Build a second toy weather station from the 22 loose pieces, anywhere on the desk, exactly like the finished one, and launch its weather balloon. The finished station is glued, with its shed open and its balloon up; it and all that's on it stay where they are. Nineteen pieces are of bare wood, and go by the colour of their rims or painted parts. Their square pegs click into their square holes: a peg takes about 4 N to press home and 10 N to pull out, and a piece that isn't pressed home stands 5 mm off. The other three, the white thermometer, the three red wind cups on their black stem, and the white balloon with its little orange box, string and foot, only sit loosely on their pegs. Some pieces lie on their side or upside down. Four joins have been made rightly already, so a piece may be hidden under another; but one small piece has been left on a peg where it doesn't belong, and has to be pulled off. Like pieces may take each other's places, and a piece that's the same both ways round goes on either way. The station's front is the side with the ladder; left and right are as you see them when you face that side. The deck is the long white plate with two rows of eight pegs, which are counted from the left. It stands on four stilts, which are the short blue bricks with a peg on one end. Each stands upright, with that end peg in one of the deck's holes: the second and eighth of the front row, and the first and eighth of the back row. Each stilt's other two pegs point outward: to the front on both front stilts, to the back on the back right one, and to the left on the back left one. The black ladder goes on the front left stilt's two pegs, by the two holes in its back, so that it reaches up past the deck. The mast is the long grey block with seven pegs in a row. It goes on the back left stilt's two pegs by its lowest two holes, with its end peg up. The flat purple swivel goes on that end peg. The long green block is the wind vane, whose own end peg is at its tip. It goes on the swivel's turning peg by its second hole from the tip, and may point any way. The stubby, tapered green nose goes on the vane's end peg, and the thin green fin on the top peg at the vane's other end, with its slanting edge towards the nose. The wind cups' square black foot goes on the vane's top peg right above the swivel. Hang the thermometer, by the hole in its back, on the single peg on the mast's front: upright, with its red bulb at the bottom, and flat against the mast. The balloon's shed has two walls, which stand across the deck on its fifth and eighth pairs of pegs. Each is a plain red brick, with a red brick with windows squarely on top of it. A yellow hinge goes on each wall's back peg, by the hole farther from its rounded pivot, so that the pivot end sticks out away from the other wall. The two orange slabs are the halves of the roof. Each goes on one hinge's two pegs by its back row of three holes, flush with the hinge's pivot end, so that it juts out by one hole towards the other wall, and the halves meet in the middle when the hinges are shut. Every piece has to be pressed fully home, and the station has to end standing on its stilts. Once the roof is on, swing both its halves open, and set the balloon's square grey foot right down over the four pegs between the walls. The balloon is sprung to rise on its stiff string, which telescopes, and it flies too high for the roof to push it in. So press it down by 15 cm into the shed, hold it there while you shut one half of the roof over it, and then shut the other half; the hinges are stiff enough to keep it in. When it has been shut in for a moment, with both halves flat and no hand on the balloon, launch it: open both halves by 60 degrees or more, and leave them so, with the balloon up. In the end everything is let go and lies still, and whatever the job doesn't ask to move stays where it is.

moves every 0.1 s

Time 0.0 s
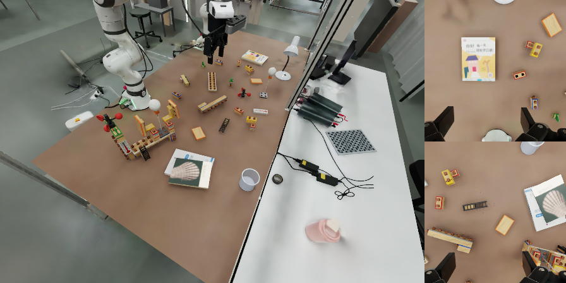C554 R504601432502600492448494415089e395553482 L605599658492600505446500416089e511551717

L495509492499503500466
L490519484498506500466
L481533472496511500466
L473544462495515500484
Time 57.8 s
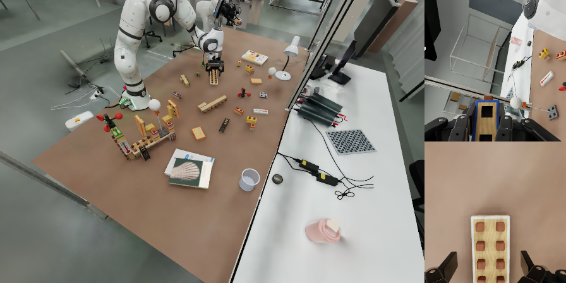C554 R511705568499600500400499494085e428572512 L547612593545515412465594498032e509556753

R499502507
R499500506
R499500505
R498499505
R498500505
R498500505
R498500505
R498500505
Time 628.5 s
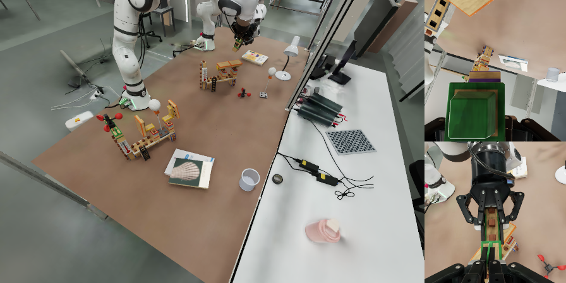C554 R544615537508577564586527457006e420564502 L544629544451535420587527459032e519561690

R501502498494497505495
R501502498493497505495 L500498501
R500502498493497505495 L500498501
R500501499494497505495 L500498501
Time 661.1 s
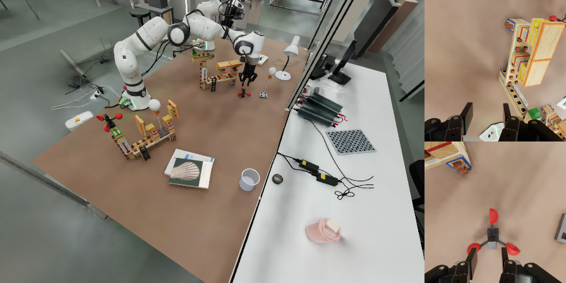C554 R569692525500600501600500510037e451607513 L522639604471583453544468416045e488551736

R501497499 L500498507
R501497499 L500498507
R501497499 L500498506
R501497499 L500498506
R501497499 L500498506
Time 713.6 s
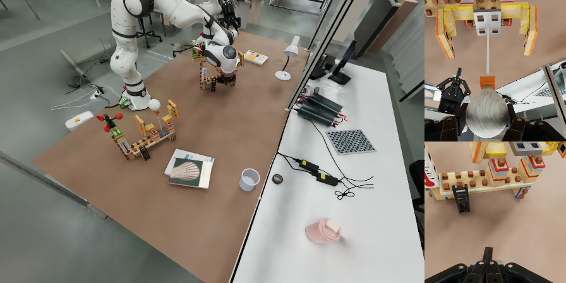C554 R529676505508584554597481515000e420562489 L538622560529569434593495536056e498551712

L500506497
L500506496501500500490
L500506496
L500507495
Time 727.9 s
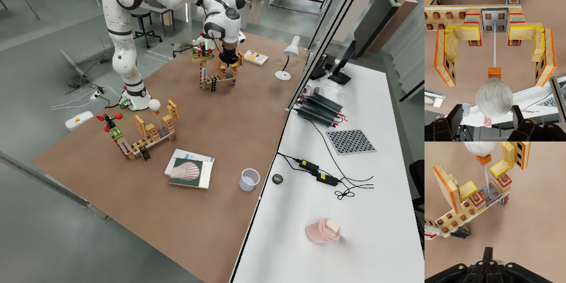C554 R530648519511592538596500473000e408556493 L534639562527570434593500538070e502552709

R508428536492534509500 L464491576505485510500
R510432536493534509500 L460498587507481513500
R510446542493534508500 L457503593507478515500
R511457547493534507500 L456505595507477515500
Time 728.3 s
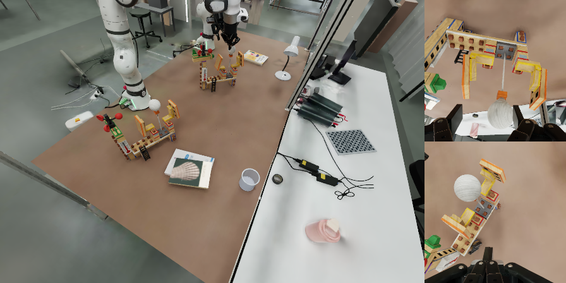C554 R531627531514596525579504439000e404555496 L521637580527577442584510553070e491550726

R512478556493534506500 L457505594506475515500
R513495564493534505500 L459506591506475515500
R514511564494531504500 L464506583505477514500
R515520562495528503500 L467507575505479512500
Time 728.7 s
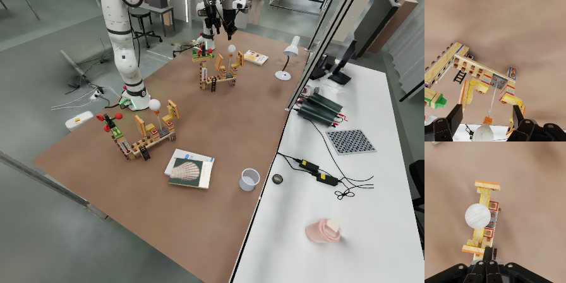C554 R530622549516598513553502415000e406556501 L507637601527584453567519572070e484554747

R515525547496520502500 L474507563504482510500
R515526534497514501500 L479508554504485508500
R514519519498508500500 L488508539503490505500
R514511510499504500500 L494508528502494503500
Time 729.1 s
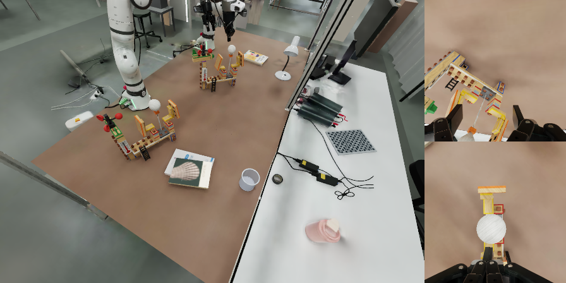C554 R531629559515599506539500408000e411559506 L501637612527587458556521580070e482558758

R512504506 L498508520502497502500
R510501505 L499509517502498502500
R509501504 L499509516502498502500
R508502504 L499508516502498502500
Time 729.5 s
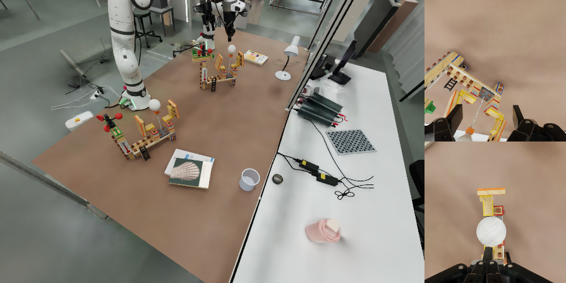C554 R532629559516599506538500407000e412560507 L501637613527587459555522581070e481559759

R508503503 L499508515502498502500
R508503503 L499507515
R508503503 L499507515
R508503503 L499507515
R508503503 L499507515
R508503503 L499507515
R507503503 L500505513
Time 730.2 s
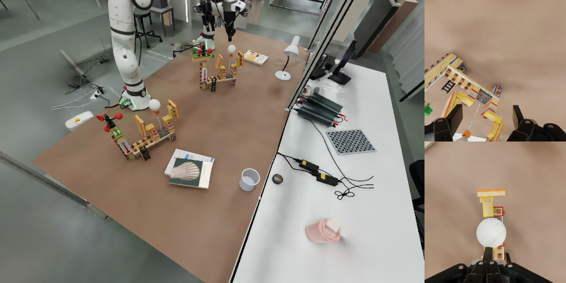C554 R533629559516598506538500407000e412560507 L501639614526588460553522582070e481559759

R505503503 L500503510
R503502502 L501500507
L501500504
L501500502
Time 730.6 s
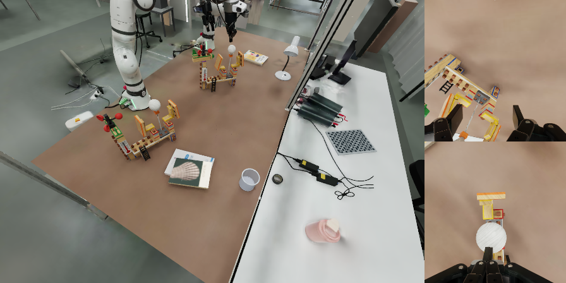C554 R534630560516598506538500407000e414561508 L501639616526588460552522583070e480560761

R498499500
R498499499
R498499499
R498500499
R498500500
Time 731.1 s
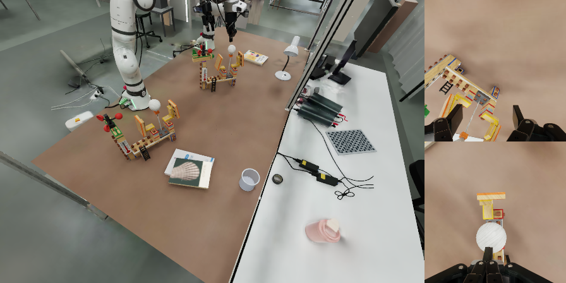C554 R534630560516599506538500407000e414561508 L500639616526588460552522582070e480560761

R498500500
R498500500 L502499501
R498500500 L502499501
R498500500 L502499500
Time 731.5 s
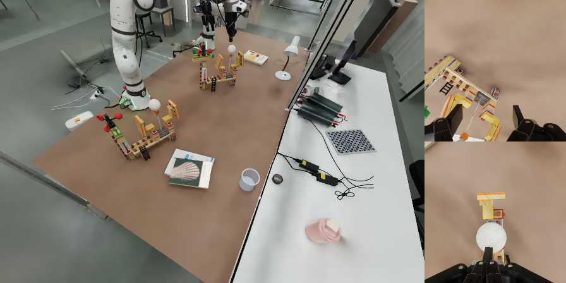C554 R534630560516599506538500407000e414561508 L500639616526588460553521582070e480561761

R498500500 L502499500
R498500499 L502500500
R499505500 L509502496498497504460
R499510500 L516503491496494508460
R499514500 L527505484493490515460
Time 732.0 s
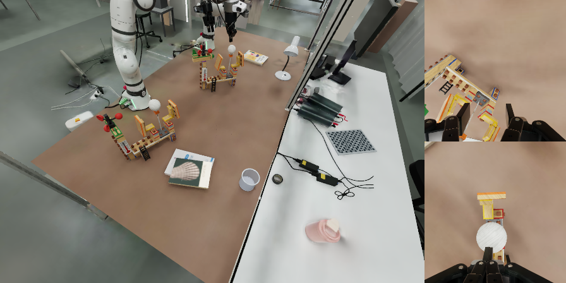C554 R534631560516599506538500407000e414561508 L502639616523589460549525583044e481560761

R500518500 L535508477491487520460
R501517500 L542512471491485525464
R501515500 L545516466491484529471
R501512500 L546519463493483531484
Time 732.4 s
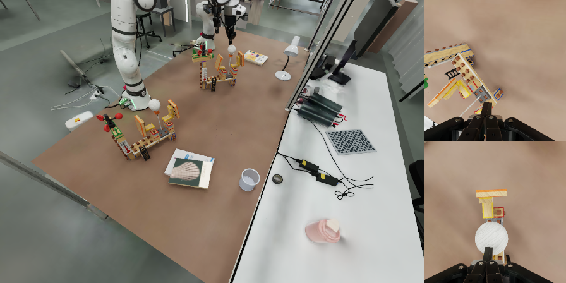C554 R534635560515599505538499407000e415562508 L514640611507587452527545585001e486558757

R501510500 L544521460494483531500
R501512499 L542520458496483531500
R501514499 L542518455497484531500
R501521499 L545517454499484531500
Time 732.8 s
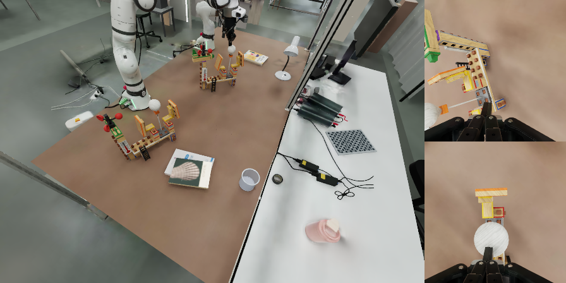C554 R534637560515599506538499408000e415562508 L525644604486582445495555583000e499553747

R501527499 L549518454500484531500
R501536499 L551519455502484531500
R501543499 L553519455503484530500
R501549498 L556520455505485529500
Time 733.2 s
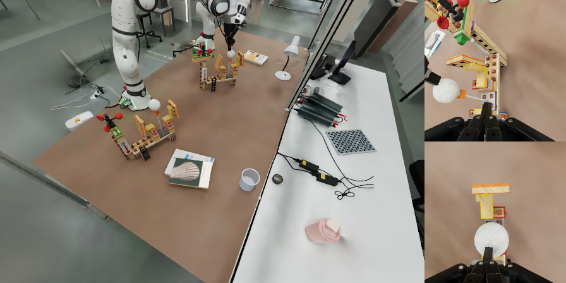C554 R534647560515599506538499408000e416563509 L537645596465571439463550578000e508551732

R500552498 L558522456507486529500
R500552498 L560525457508487528500
R500550498 L562529458510488528500
R500544498 L561532461511489527500
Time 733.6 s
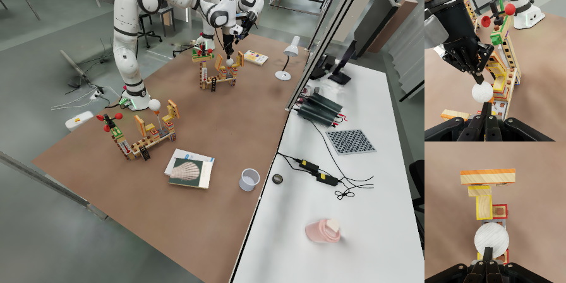C554 R534662560515599505538499408000e419565510 L549645586450556434439532573000e511553710

R500539498 L561536464513490527500
R500531498 L553538466514492524500
R500526497 L546539469514493522500
R500519497 L527541470513496515500
